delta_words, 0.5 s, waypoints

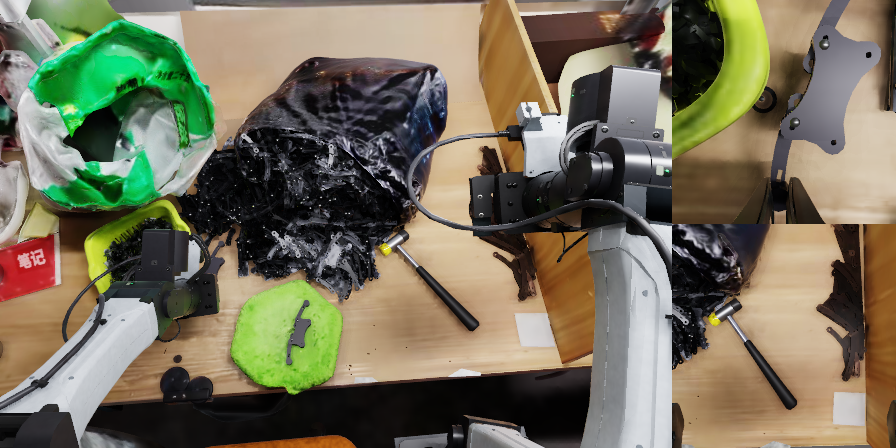R 216 469 282, -3 89 46, 100 0 6, 98. L -259 737 263, -4 92 38, 99 0 12, 10. Camera 774, -2 88 48, 100 2 0

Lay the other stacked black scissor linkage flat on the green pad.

R tipaway 0 L right 94 up 37 near 90 tipnear 3 close 10
